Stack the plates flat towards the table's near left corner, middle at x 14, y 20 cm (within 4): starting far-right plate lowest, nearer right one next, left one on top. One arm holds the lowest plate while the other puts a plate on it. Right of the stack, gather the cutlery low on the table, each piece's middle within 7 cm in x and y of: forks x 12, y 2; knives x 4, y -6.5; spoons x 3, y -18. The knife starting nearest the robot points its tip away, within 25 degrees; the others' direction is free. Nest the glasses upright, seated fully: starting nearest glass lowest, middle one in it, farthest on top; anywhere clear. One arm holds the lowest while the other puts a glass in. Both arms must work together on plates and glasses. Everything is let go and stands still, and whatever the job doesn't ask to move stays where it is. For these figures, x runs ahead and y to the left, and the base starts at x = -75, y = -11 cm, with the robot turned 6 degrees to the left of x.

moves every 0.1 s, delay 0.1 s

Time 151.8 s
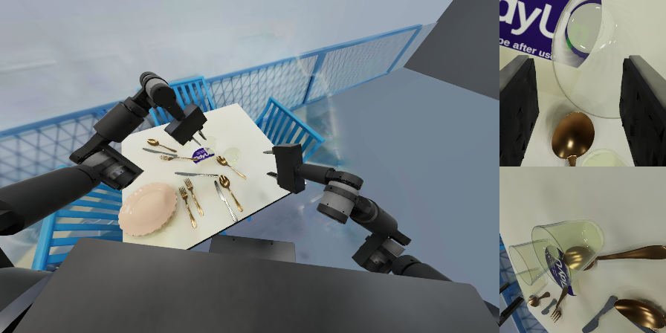C555 R520618338453563561515574435086e604611267 L443624375516597520559475577031e393576312 E506554

R478508511484515516500e485494508
R476508511483516517500e484494508
R476508511483517518500e483494507
R477508511483517517500e484494506
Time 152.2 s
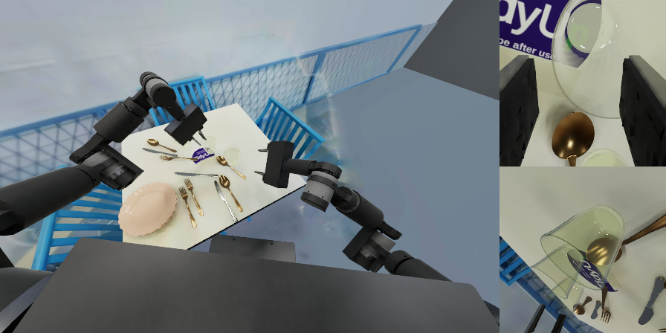C555 R511622343451566557481556419086e598608270 L443624375516597520559475577031e393576312 E506554

R477508509483516516500e484493506
R478507508483516516500e485493506
R480507507484515515500e486493505
R482506506486514513500e487493504
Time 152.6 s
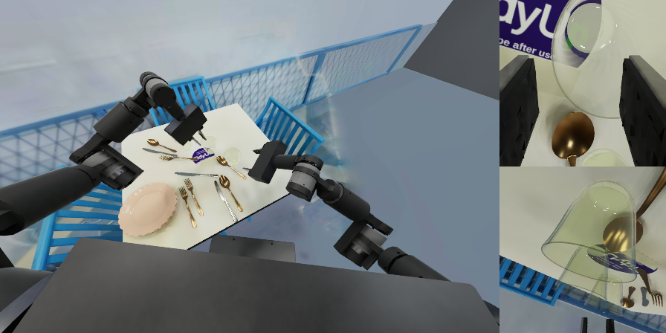C555 R502626347448567553450526417086e591606272 L443624375516597520559475577031e393576312 E506554

R484505505488512511500e488494504
R487504504490510509500e490494503
R491503503492508506500e492496502
R495501502495504503500e495497502
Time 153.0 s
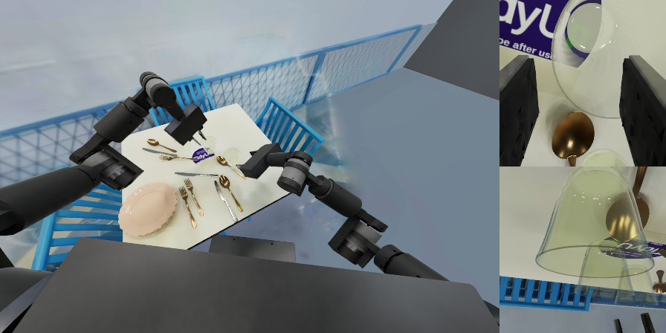C555 R496628349447568550434504425086e587604274 L443624375516597520559475577031e393576312 E506554

R497500500e498499501
hold
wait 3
R496503503502500502500 L500505500
R493507506503500504500 L499511500
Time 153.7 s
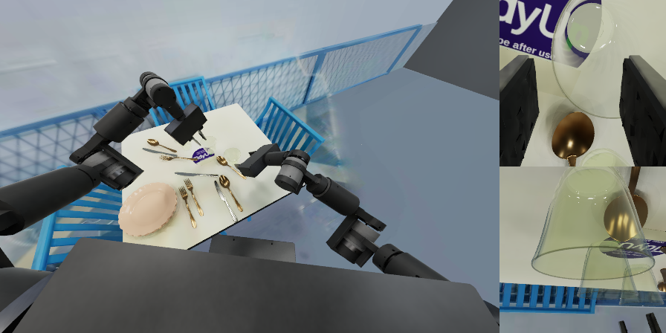C555 R495628350446568550432500426086e586603274 L443624375516597520559475577031e392576311 E506554

R492509507503500504500e508500501 L499513500
R492509507503500503500e510497504 L499512500
R493509507504500503500 L499512499
R495506504502500502500 L499508499
